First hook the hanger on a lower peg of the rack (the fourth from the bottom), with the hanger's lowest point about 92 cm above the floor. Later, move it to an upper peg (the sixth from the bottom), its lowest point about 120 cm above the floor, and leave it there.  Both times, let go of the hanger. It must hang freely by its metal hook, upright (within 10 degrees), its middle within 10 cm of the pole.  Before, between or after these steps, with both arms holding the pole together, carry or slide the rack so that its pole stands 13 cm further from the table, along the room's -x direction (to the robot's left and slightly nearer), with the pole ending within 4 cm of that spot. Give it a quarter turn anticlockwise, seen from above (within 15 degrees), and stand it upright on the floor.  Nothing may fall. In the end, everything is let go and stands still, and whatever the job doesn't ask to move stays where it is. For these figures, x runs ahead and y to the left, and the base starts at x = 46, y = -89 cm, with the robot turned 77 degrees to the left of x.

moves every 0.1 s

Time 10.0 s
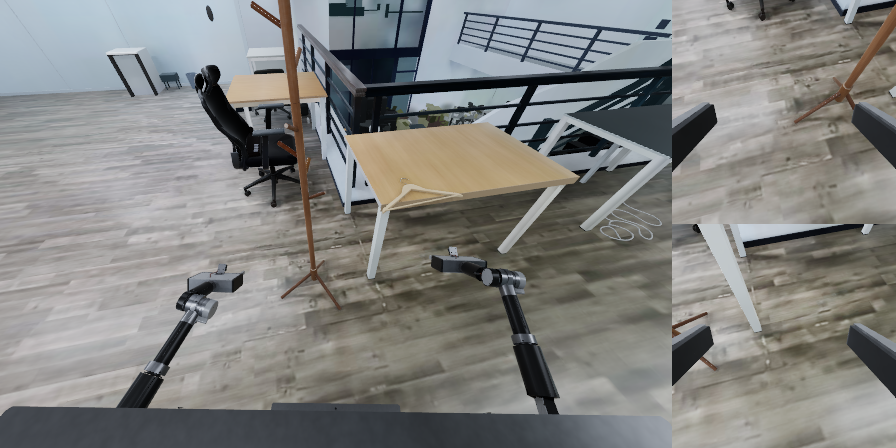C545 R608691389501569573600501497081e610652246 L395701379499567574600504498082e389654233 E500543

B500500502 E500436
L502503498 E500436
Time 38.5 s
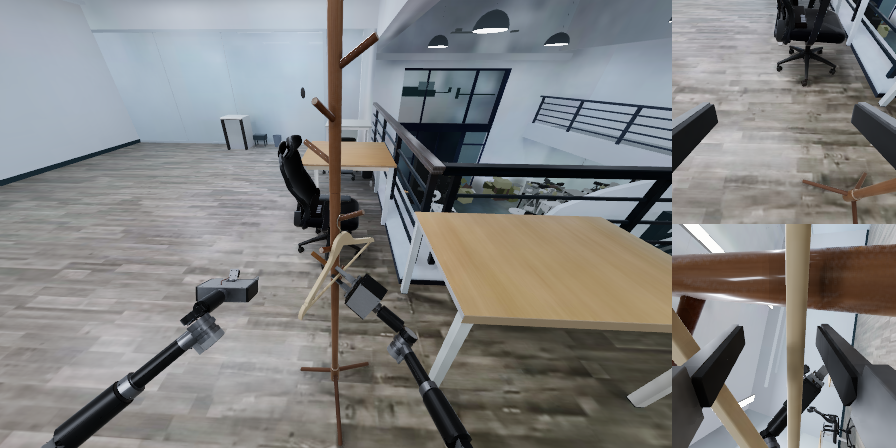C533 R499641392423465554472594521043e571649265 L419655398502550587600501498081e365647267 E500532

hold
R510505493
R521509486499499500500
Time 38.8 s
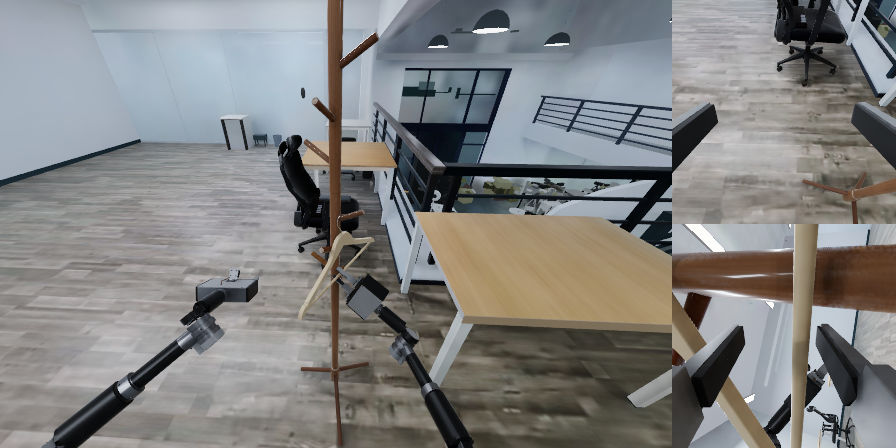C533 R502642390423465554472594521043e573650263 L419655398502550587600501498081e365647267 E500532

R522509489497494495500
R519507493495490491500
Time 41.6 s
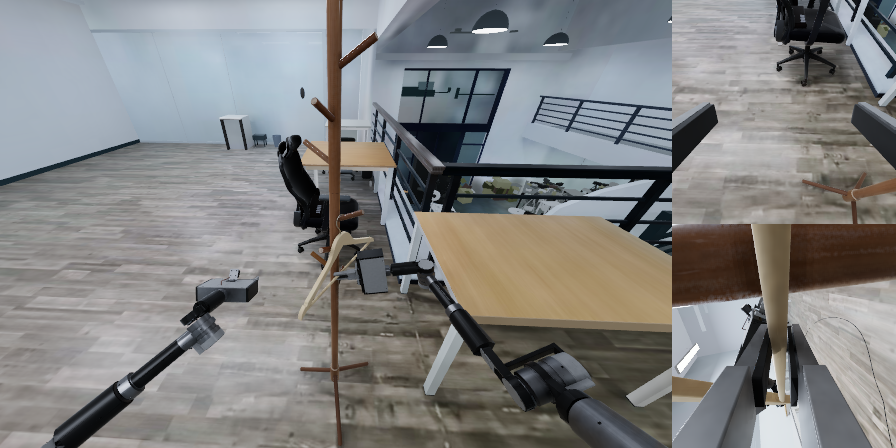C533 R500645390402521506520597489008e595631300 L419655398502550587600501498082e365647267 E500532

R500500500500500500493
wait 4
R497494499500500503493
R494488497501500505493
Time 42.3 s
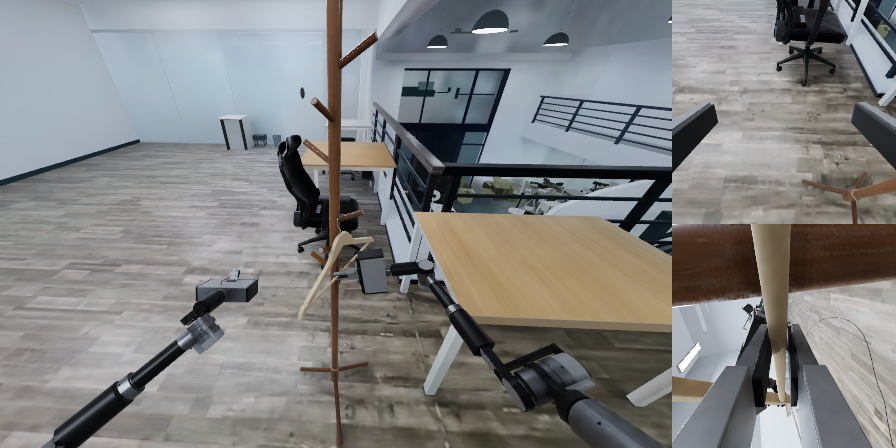C533 R500645390402520506520597489008e595631300 L419655398502550587600501498082e365647267 E500532

R500484494501500505493
R507481491501500504493
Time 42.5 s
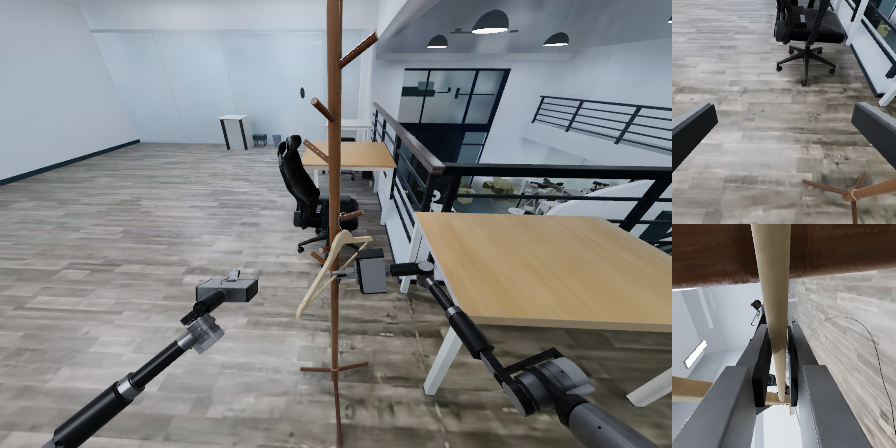C533 R499641388401516505515598490008e595633298 L419655398502550587600501498082e365647267 E500532

R517481489
R525482488
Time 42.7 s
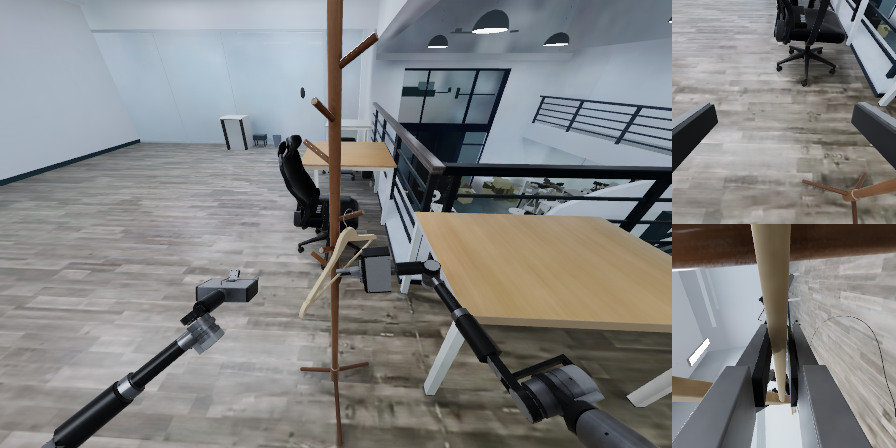C533 R503637386401515505514599490008e599635296 L419655398502550587600501498082e365647267 E500532

R528482487
R528482487
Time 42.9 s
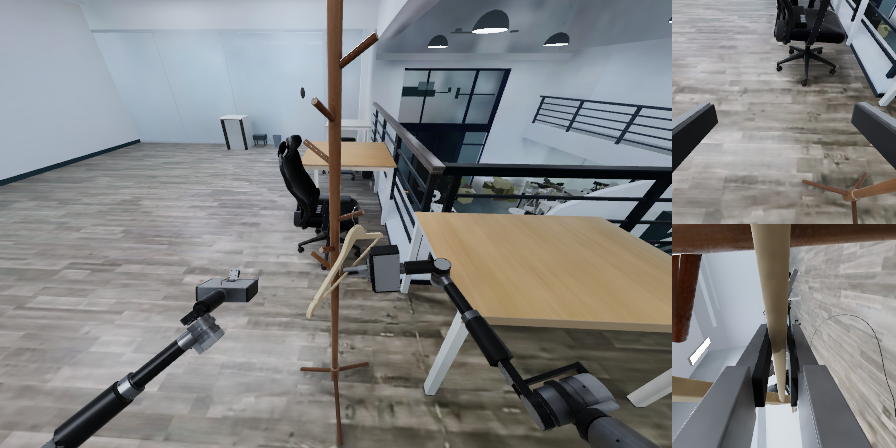C533 R509633383401515505514599490008e604637293 L419655398502550587600501498082e365647267 E500532

R526477486500502500493
R524471486500504500493
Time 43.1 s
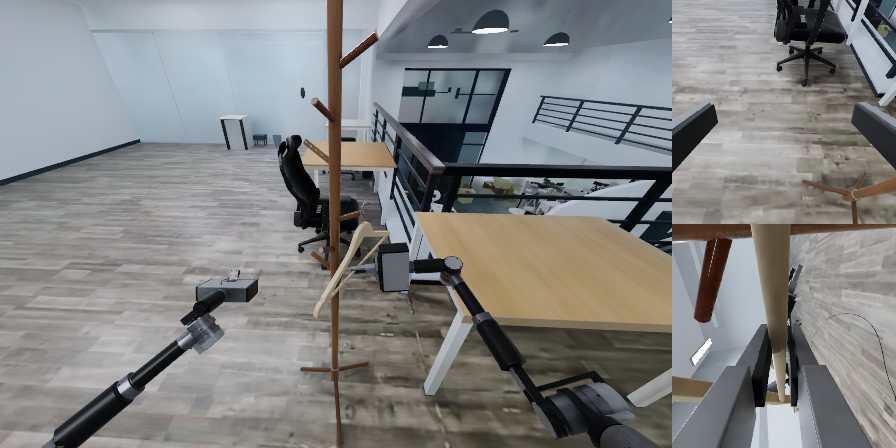C533 R513629380401515506514598490008e608638291 L419655398502550587600501498082e365647267 E500532

R514460485500508500493
R505449484501513500493e512512480
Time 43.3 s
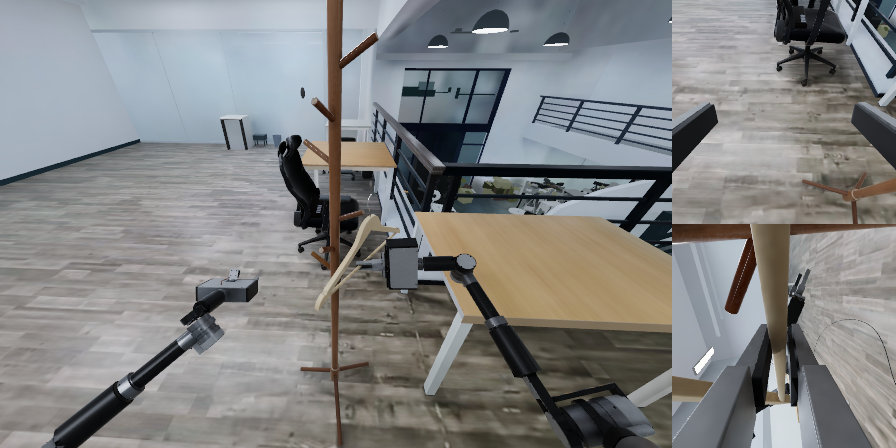C533 R517618376402515515513598488008e613641287 L419655398502550587600501498082e365647267 E500532

R494445483501516500493e504511482
R486445484501517500493
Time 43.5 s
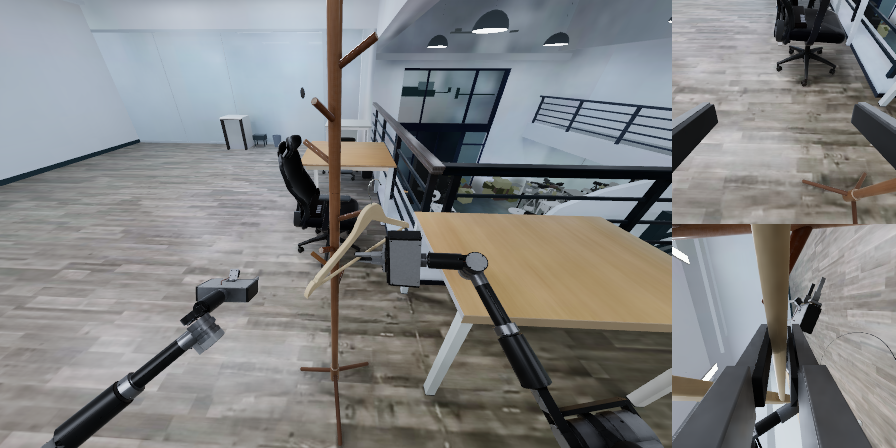C533 R514606373405515527512598486008e613643283 L419655398502550587600501498082e365647267 E500532

R479446484501518500493
R475447485501519500493
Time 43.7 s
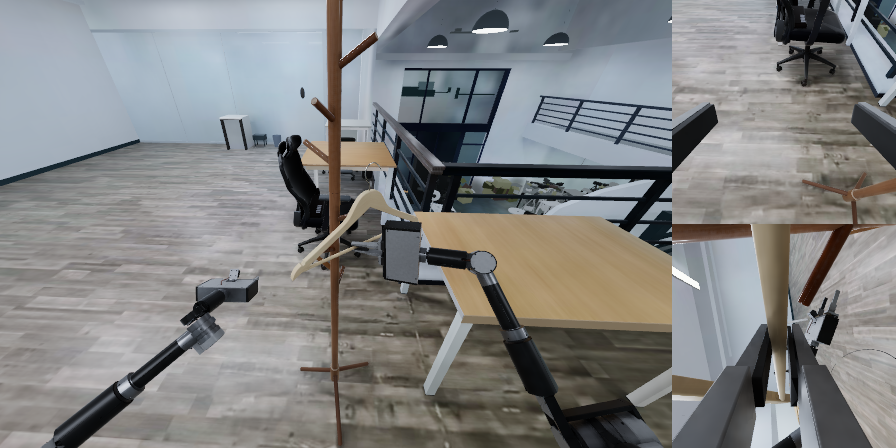C533 R511595371411516542510598484008e612643283 L419655398502550587600501498082e365647267 E500532

R472451490501520500493
R468449492501520500493
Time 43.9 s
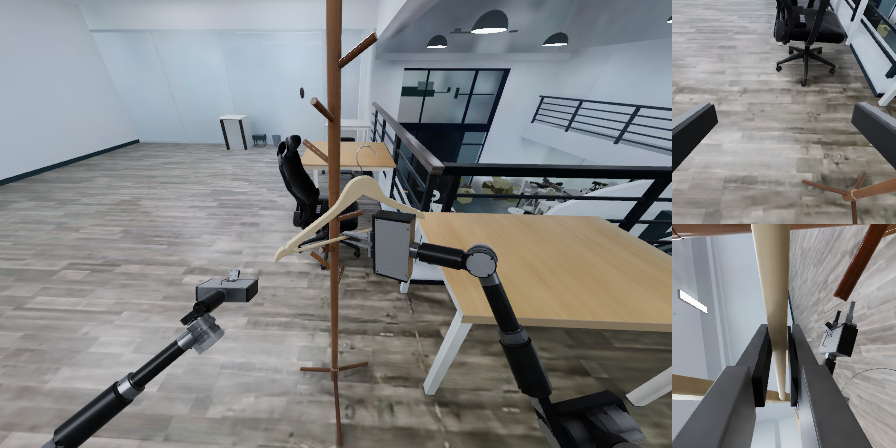C533 R505585370419516556508598482008e605641287 L419655398502550587600501498082e365647267 E500532

R466452495501520501493
R464451497502520501493e423483515
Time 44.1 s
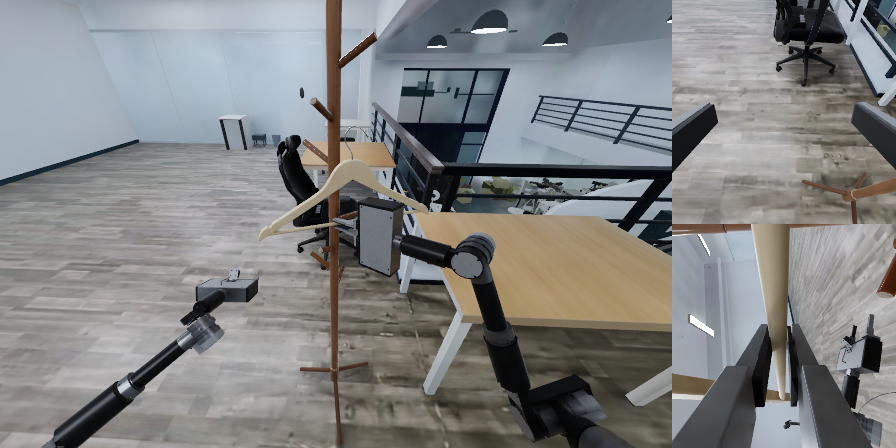C533 R498576371429516569505598482008e592638291 L419655398502550587600501498082e365647267 E500532

R464458502501520501493e422478512
R465463508501520501493
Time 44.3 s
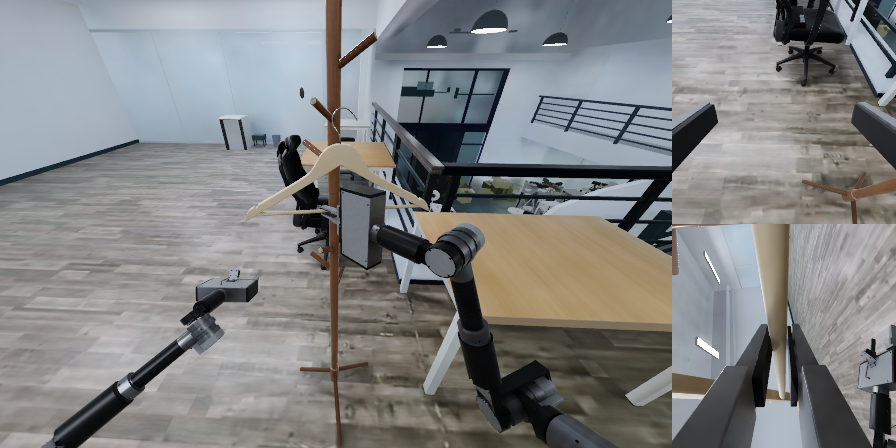C533 R493569371438515577502598482008e580635293 L419655398502550587600501498082e365647267 E500532

R464468512501520500493
R464473515501520500493
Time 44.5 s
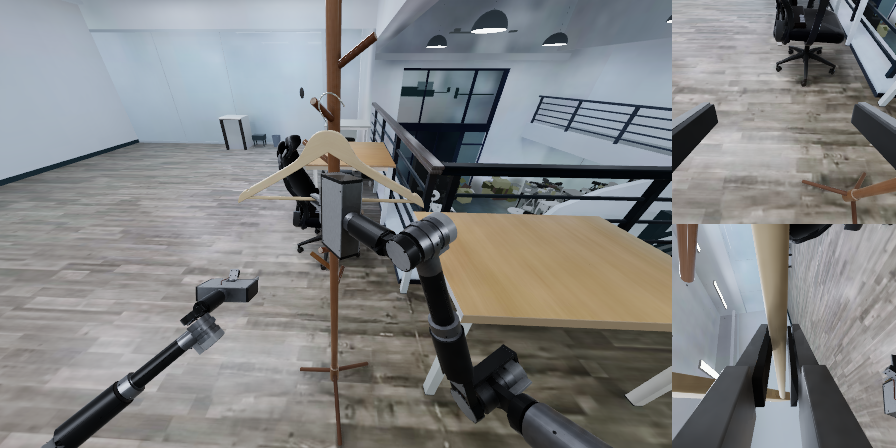C533 R485562376455516588499598482008e563627296 L419655398502550587600501498082e365647267 E500532

R470480516500517500493e461464512
R473484515500514500493e471464514
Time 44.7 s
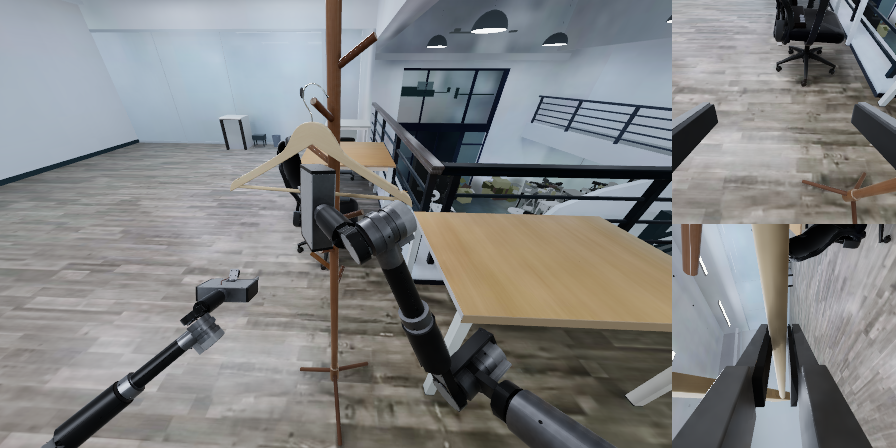C533 R479559380466516593496598482008e555620298 L419655398502550587600501498082e365647267 E500532

R485490509501508499493
R495497501
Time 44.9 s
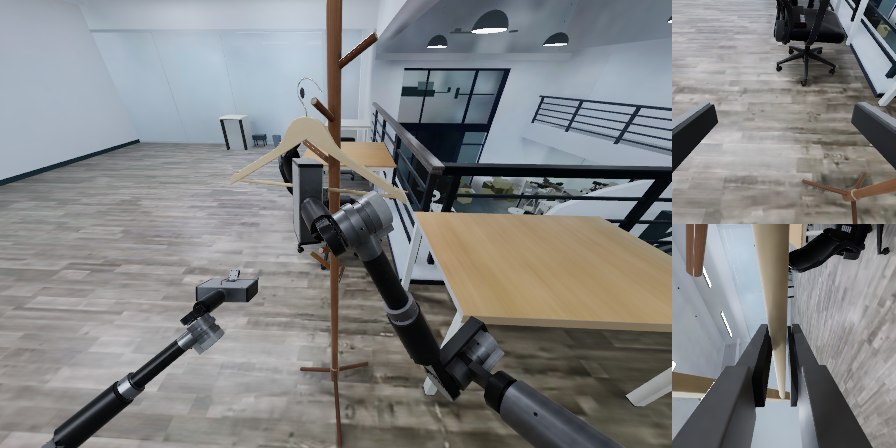C533 R476557381470516594496598482008e552616299 L419655398502550587600501498082e365647267 E500532

hold
hold
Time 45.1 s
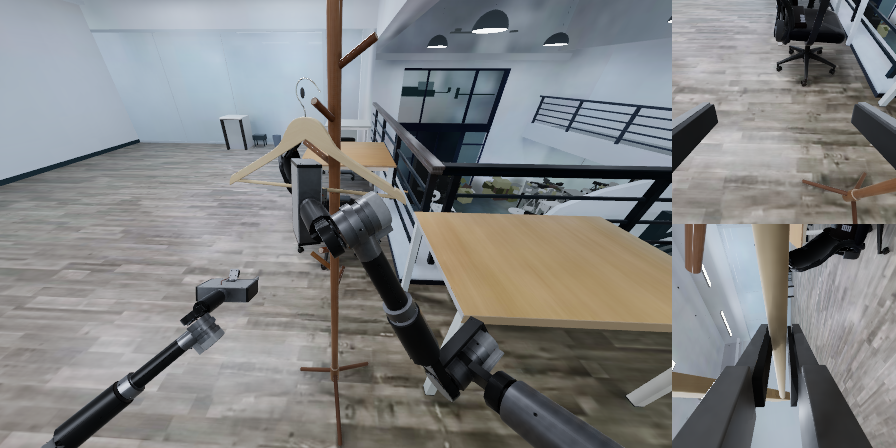C533 R476557381470516594496598482008e552616299 L419655398502550587600501498082e365647267 E500532

hold
R504505510501499501493
R509510519501498501493
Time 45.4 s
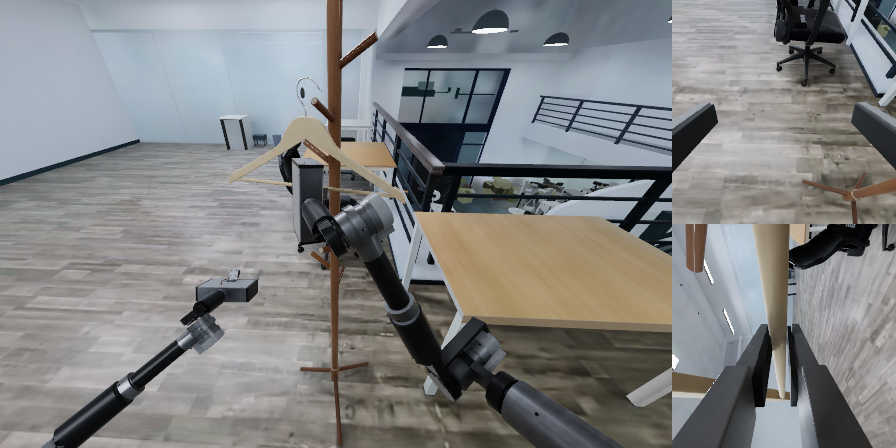C533 R477558383469514594495599484008e554617299 L419655398502550587600501498082e365647267 E500532

R514515523
R513516523e521505508
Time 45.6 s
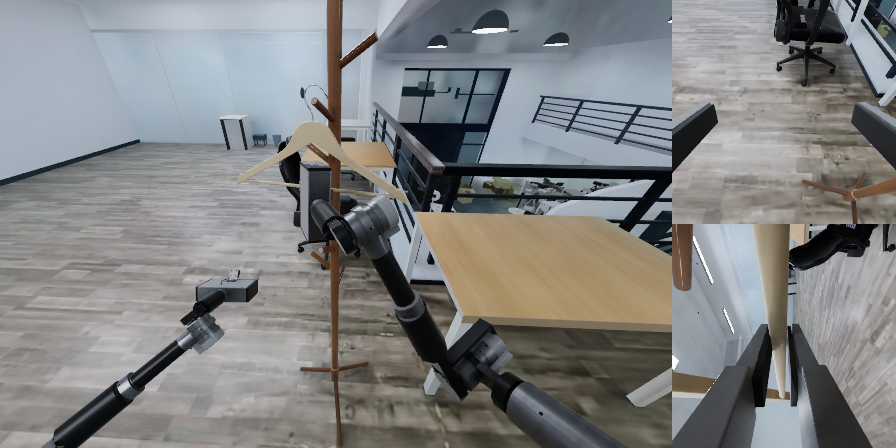C533 R480561388468514594495598483008e558619300 L419655398502550587600501498082e365647267 E500532

R512516521e520504508
R513515522
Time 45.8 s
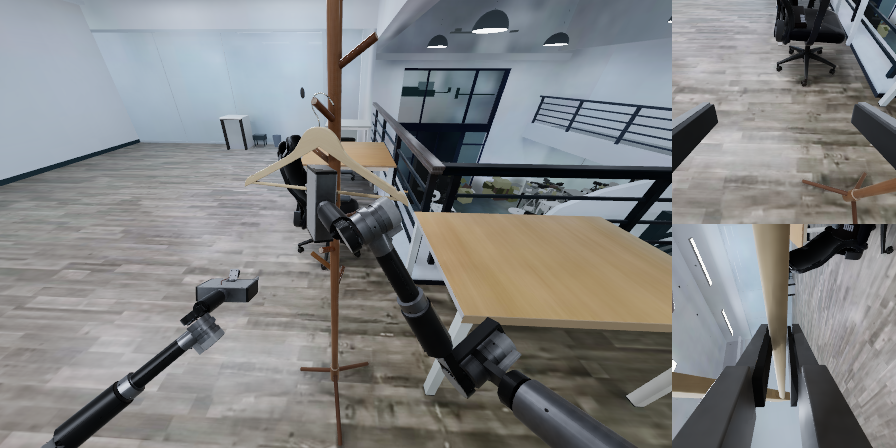C533 R482564393468514594495598483008e562620302 L419655398502550587600501498082e365647267 E500532

R511515519
R510516516
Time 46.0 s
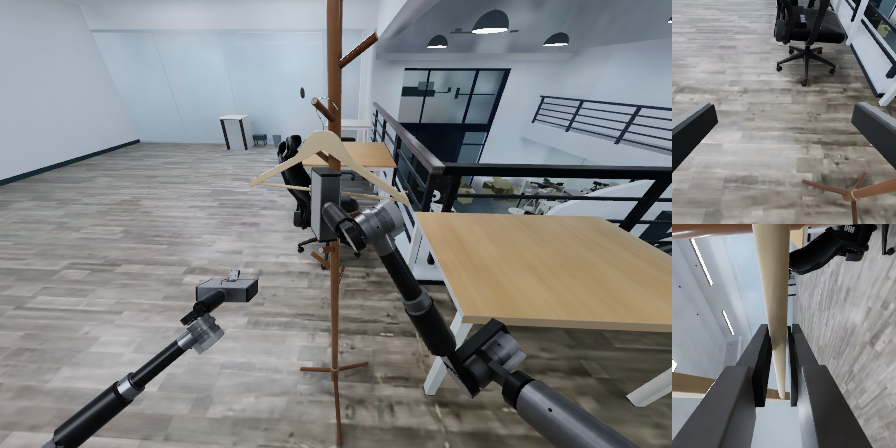C533 R484567396468514594495599484008e565621302 L419655398502550587600501498082e365647267 E500532

R508514510
R506513505
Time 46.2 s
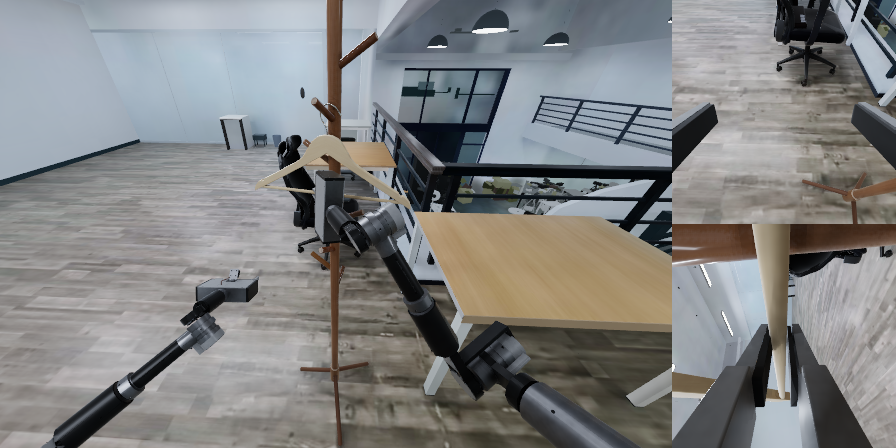C533 R486569398469515594495598483008e567622302 L419655398502550587600501498082e365647267 E500532

R503507502
R501502500
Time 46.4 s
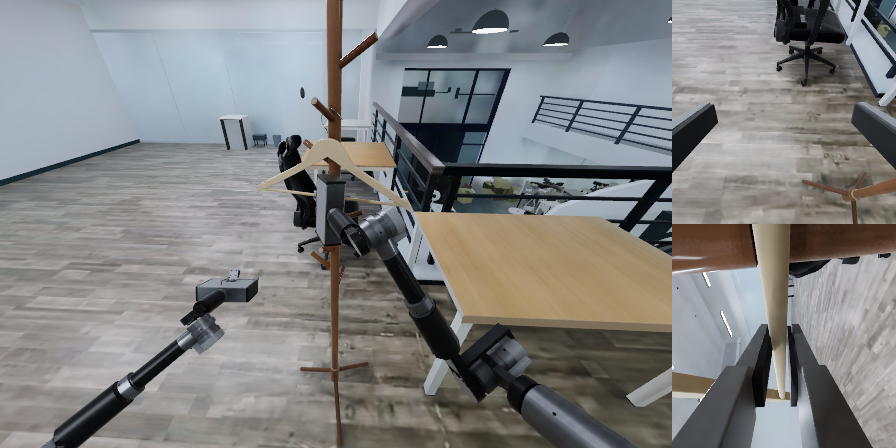C533 R487572399469515594495598483008e568623301 L419655398502550587600501498082e365647267 E500532

hold
hold
hold
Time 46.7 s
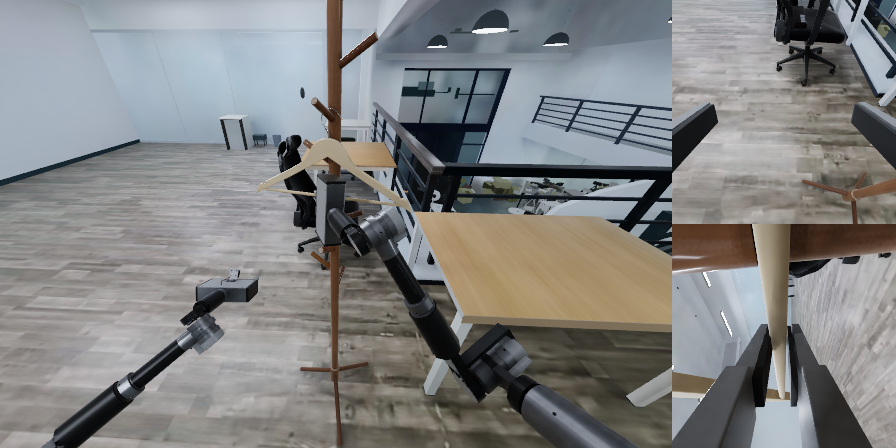C533 R487572399469515594495598483008e568623301 L419655398502550587600501498082e365647267 E500532

R500500500500500500540
R500500500500500500540
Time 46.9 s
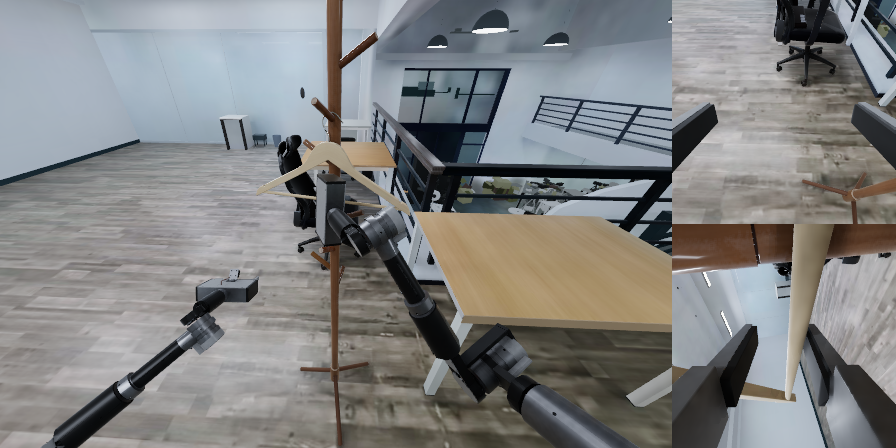C533 R487572399469515594495598483037e568623301 L419655398502550587600501498082e365647267 E500532

R500500500500500500524
hold
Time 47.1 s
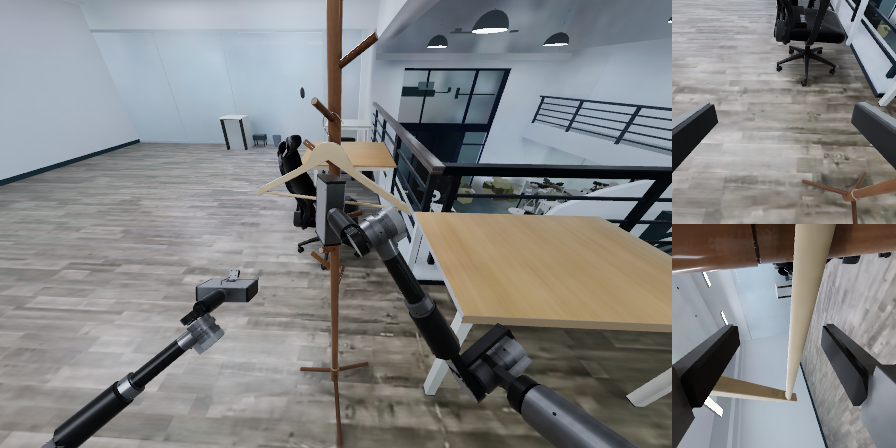C533 R487572399469515594495598483049e568623301 L419655398502550587600501498082e365647267 E500532

hold
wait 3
R503499490
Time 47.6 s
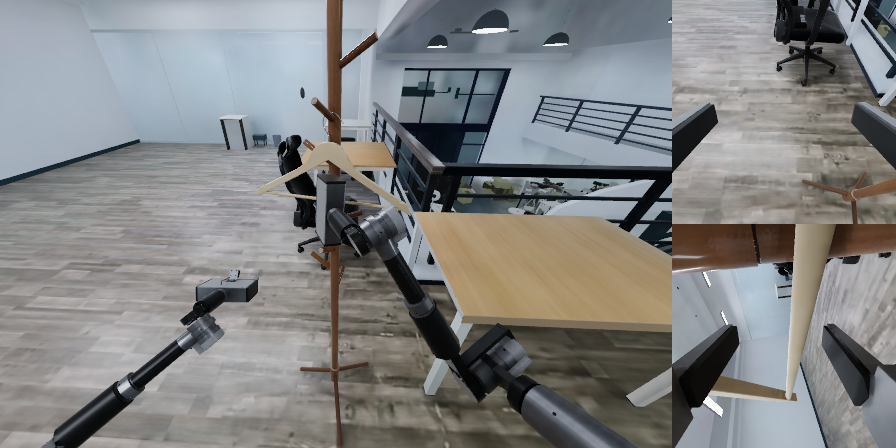C533 R487571398469514594495598483050e568624301 L419655398502550587600501498082e365647267 E500532

R507497480
R511498476500500500532
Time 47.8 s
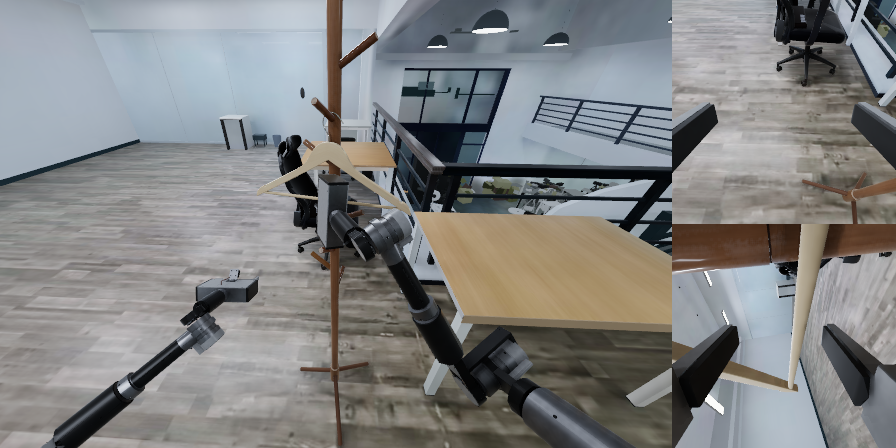C533 R488570394469514594495598483050e568624300 L419655398502550587600501498082e365647267 E500532

R514500474500500500532
R522508478500500500509
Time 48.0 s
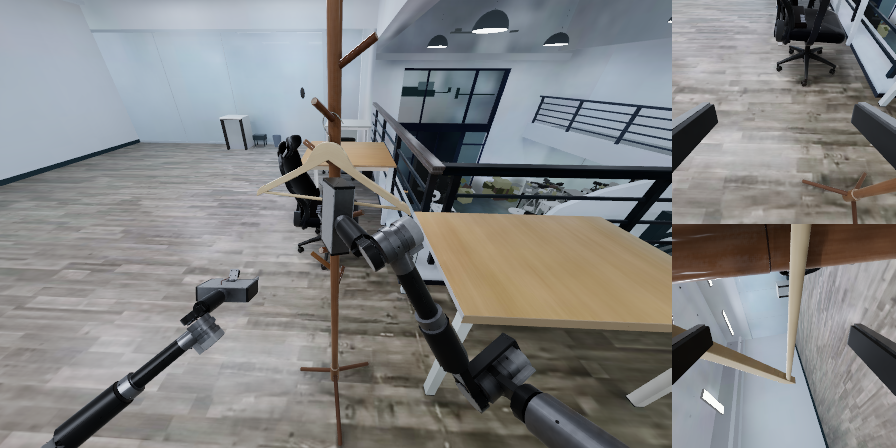C533 R492570387468514594495599484082e570628298 L419655398502550587600501498082e365647267 E500532

R530515482
R529517487
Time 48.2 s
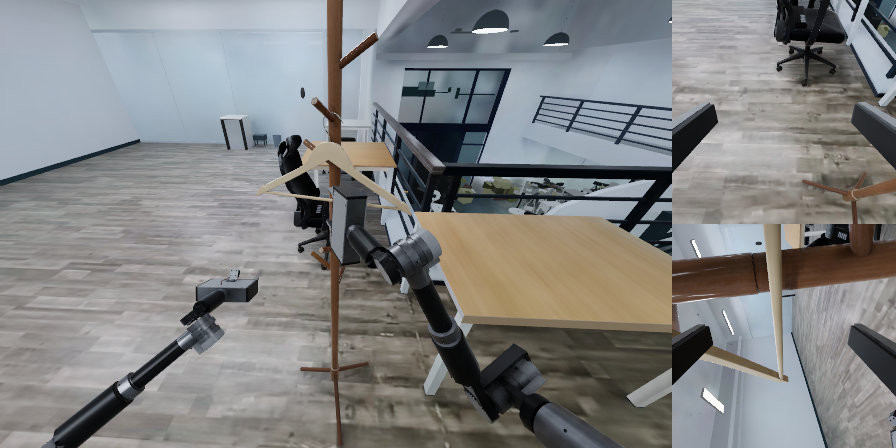C533 R496573384468514594495599484082e574631296 L419655398502550587600501498082e365647267 E500532

R526517491
R515510496e518507497
